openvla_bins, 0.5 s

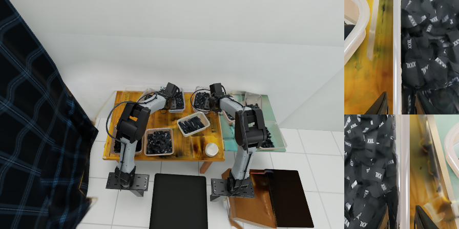R 239 -51 1103, 0 6 100, 96 26 -2, 26. L -26 -58 1109, 5 4 100, 99 -10 -5, 27. Camera 969, 1 -52 -86

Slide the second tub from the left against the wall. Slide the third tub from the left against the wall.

132 129 127 128 125 124 0 125 128 128 127 130 132 0
